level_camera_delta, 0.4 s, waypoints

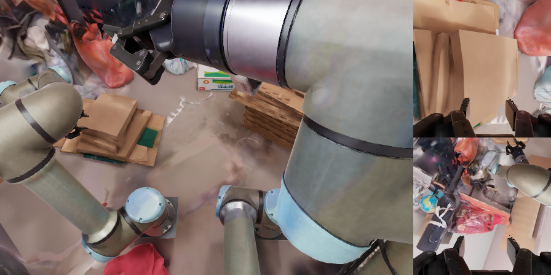R -92 174 268, -76 30 58, -47 35 -81, 60. L -529 899 575, 18 81 55, 22 -58 78, 50. Camera 1202, 1 87 49, 100 -1 0

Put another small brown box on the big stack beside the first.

R500500500500500500501 L472539491487498503499
